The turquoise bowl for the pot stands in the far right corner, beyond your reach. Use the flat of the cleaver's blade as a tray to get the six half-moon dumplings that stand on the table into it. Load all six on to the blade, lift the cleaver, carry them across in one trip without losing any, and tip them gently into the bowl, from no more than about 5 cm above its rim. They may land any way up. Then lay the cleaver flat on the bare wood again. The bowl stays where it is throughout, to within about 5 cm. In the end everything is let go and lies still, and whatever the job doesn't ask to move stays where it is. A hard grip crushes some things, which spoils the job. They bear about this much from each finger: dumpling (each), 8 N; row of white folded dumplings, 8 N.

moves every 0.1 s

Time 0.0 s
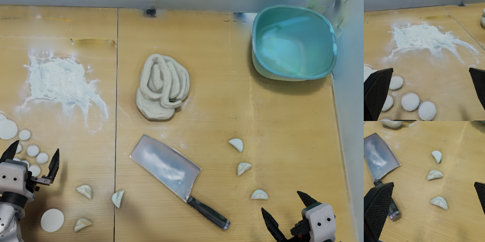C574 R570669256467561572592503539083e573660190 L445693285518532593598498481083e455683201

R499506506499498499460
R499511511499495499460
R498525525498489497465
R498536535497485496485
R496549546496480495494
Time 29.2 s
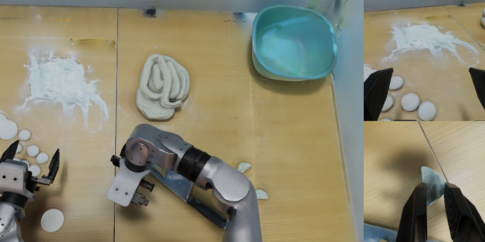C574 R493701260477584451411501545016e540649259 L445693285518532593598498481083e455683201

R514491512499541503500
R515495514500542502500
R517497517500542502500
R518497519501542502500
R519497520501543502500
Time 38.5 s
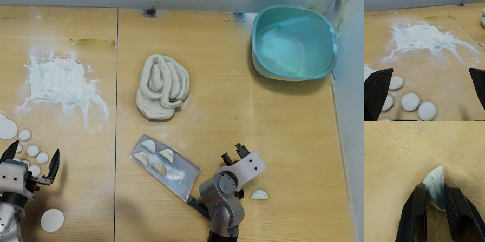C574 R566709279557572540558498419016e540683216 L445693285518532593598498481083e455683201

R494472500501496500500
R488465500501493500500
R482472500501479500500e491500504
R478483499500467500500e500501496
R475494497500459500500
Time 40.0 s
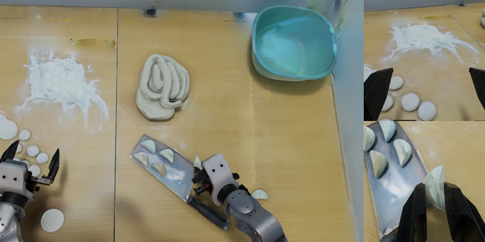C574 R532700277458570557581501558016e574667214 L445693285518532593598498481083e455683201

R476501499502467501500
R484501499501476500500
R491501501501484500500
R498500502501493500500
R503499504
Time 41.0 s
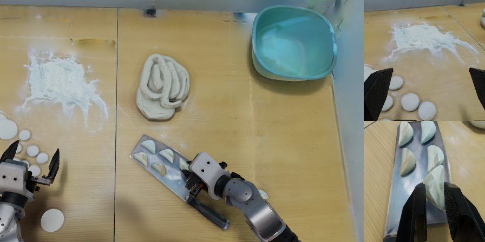C574 R525700276442569542560502580016e576662220 L445693285518532593598498481083e455683201

R503498503
R502499502
hold
hold
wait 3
R500506500500499500500
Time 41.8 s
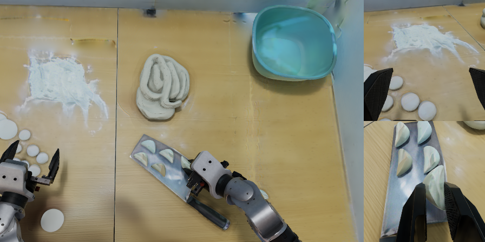C574 R526700277442569543560501580016e576662220 L445693285518532593598498481083e455683201

R500512500
R498519500
R496522500
R496519500
R497515500
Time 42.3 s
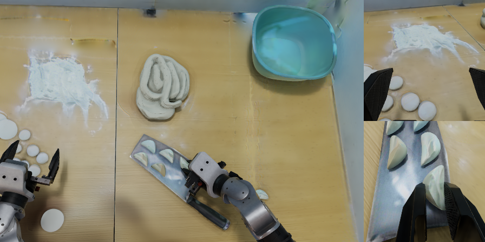C574 R526708277443570543561500580016e575664220 L445693285518532593598498481083e455683201

R497508499
R497503499
R496500499500498500511
R496500499500499500511
R497500499500499500507
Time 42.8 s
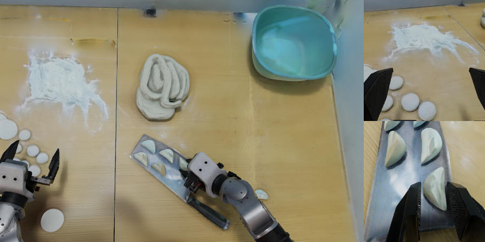C574 R526709277443570543560500580026e574665220 L445693285518532593598498481083e455683201

R497500499
R497500499
R498500499
R499492500
R499485500
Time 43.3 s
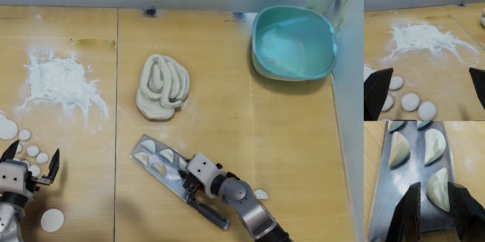C574 R526708277442570542559500581026e575664220 L445693285518532593598498481083e455683201

R510472498500497500508
R519462495499495499508
R541472488498487496505
R554486483497480495500
R567498483498476494500
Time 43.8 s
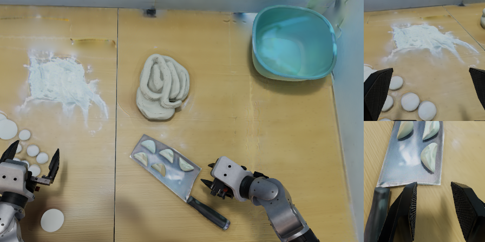C574 R541699271440575529544501590034e582652218 L445693285518532593598498481083e455683201

R570499485501476493500
R574502483500476492500
R576503481499475491500e497505510
R571504481499478491500
R565507478497480491500
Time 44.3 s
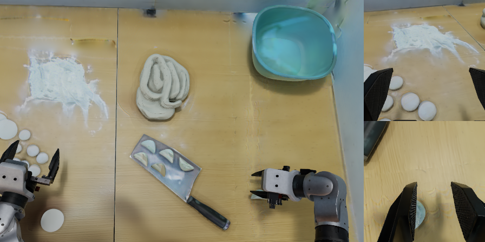C574 R569700265441581507509498600034e581651221 L445693285518532593598498481083e455683201

R550506480497486493500
R537506482496491494500
R523506483496497497500
R515503489497500498500
R510501495
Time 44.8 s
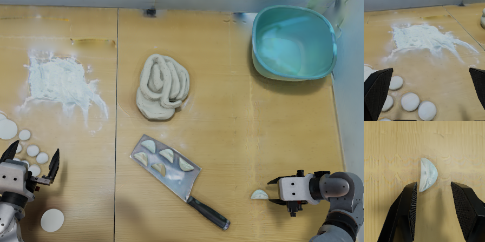C574 R578702261445584497496501600034e579650231 L445693285518532593598498481083e455683201

R508499498
R508498499e502499496
R507498499e502499495
R506498500e502500495
R504499500e502500495
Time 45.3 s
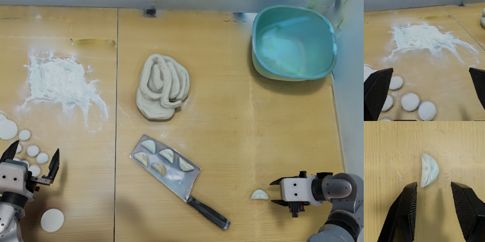C574 R580702261446584498497501600034e579649232 L445693285518532593598498481083e455683201

R503500500e502500495
Re502500495
Re502500495
Re502500495
R498506499500502501500
R495512498500504502500
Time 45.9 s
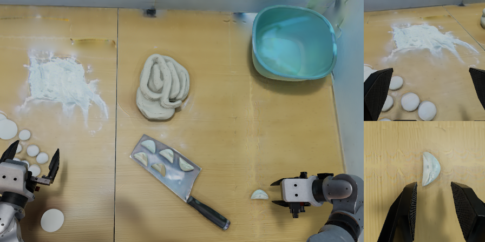C574 R580702260446584499499501600034e579649231 L445693285518532593598498481083e455683201

R489519499500504502495
R482522500500502501495
R484520499499500500495
R488515497
R493509498499499500495
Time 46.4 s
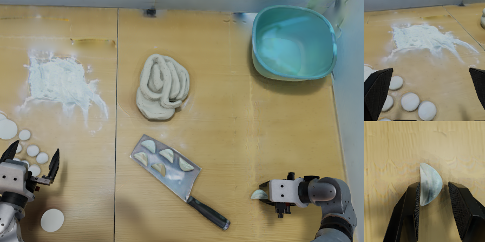C574 R575709261445584501502500600027e579650229 L445693285518532593598498481083e455683201

R496506497498499500495
R499503498499500500495
R499503498499500500495
R500502498499500500495
R500502498499499499495
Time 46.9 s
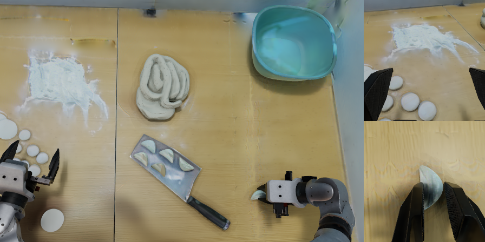C574 R574710260445584501502500600019e579650229 L445693285518532593598498481083e455683201

R500502499499500499495
hold
hold
hold
hold
R500493500
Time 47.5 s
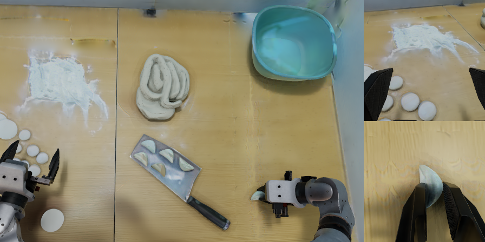C574 R574710260446584500502501600016e580648229 L445693285518532593598498481083e455683201

R500486500
R492472501500501501500
R483462503501504501500
R457470507501512503500
R434486510501519504500
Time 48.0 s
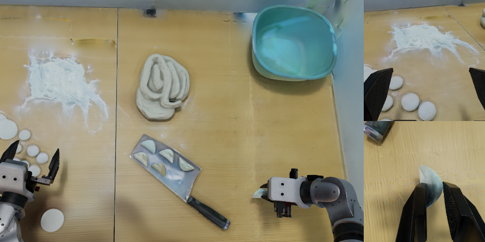C574 R569698261448585506510500599016e583635224 L445693285518532593598498481083e455683201

R421499510500523505500
R421502510500524503500
R424502510499524502500
R425501509499524502500
R433501506499521502500
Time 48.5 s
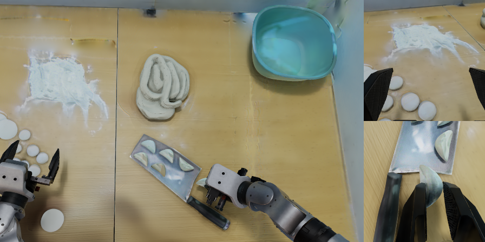C574 R535699267449582526544499590016e582634226 L445693285518532593598498481083e455683201

R442501504498519501500
R460499503499514500500e490535522
R472498502499510500500e490528516
R487496503501505499500
R493494504
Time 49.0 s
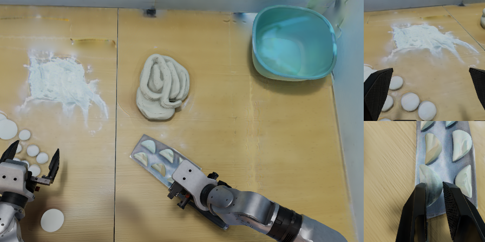C574 R522701267456584532559500580016e578645234 L445693285518532593598498481083e455683201

R496495502
R495494502
R494494502502499502500
R494494502502499503500
R495495501
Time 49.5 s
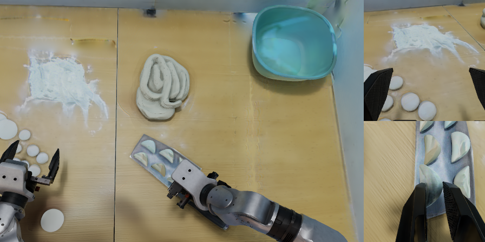C574 R521700268455583533559500580016e578645234 L445693285518532593598498481083e455683201

R497497501
hold
hold
hold
hold
R500506501
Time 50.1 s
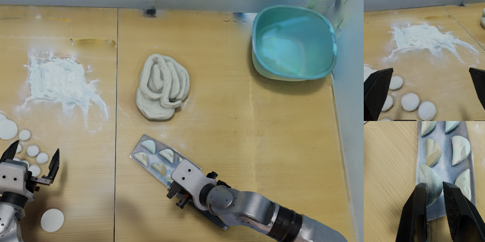C574 R521700268454582533559500581016e578646234 L445693285518532593598498481083e455683201

R499512501500501499500
R499519501
R499523501
R500520502
R500515502
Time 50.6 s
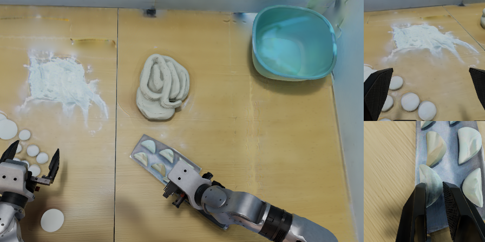C574 R520707268455583534560500580016e577650235 L445693285518532593598498481083e455683201

R501508500
R501504500
R500502499500500500511
R500502499500500500511
R500502499500500500507
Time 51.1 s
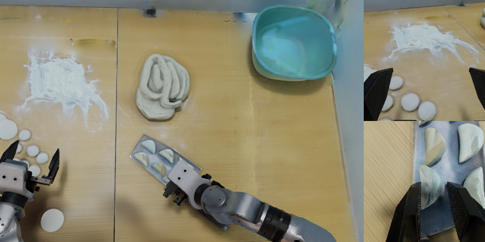C574 R520708269455582534560500580026e577651234 L445693285518532593598498481083e455683201

hold
hold
hold
R500494500
R500487500
R506478491503499504517
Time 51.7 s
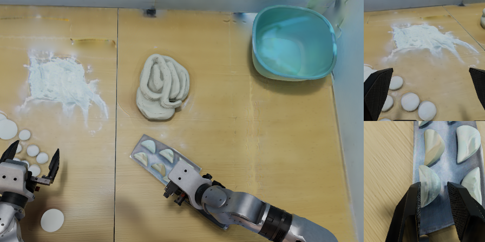C574 R521706268455582535560499580029e578649233 L445693285518532593598498481083e455683201

R512474483506498509517
R519484474511496516510
R519492472516494521500
R513495479516493519500
R508494487514493514500
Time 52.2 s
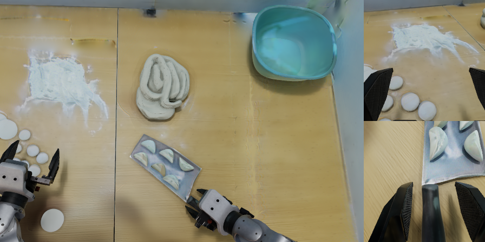C574 R530703257439567543558501581042e584639218 L445693285518532593598498481083e455683201

R502495495508496508500
R502499496503498503500
R500500498
R501501497
R501501497
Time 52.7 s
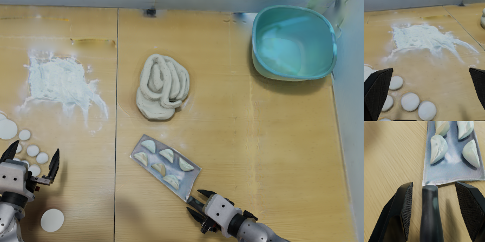C574 R531702257435561545556499583042e584639217 L445693285518532593598498481083e455683201

R501502497
R501502497
R501501498
hold
hold
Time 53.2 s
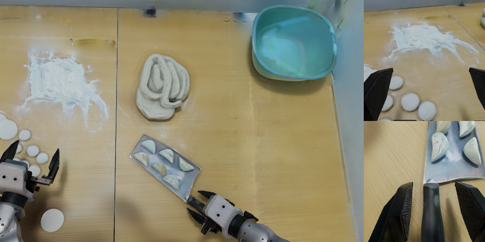C574 R531703256435562544556500583042e584639217 L445693285518532593598498481083e455683201

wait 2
R499507499
R499514499499499500500
R500521499
R503524500
R503520500
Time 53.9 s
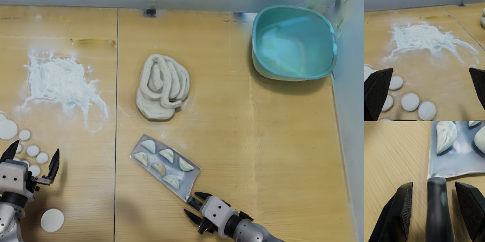C574 R530709255434562543555501583042e584645216 L445693285518532593598498481083e455683201

R503515501
R501507501
R501504501
R503504500500500498460
R503504500500500499460
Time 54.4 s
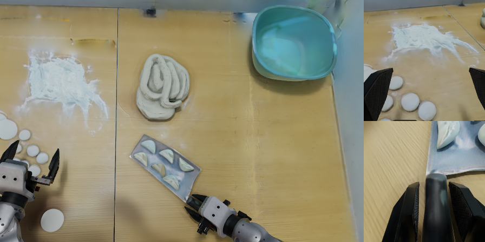C574 R530711255433561543554501584027e583647216 L445693285518532593598498481083e455683201

R503504500500500498472
R503504500499500498477
R503504500499500498477
R503504500499501498477
R503504500
R503504499
R502499500500501499490
R501495500500501500490
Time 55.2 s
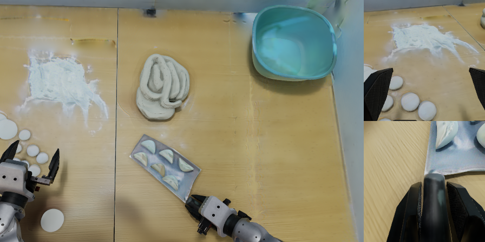C574 R530711256433561543554500584025e583647216 L445693285518532593598498481083e455683201

R501487501501500501490
R499478502502500504490
R495476504503500505490
R491475507505501507490
R490479508505500507490
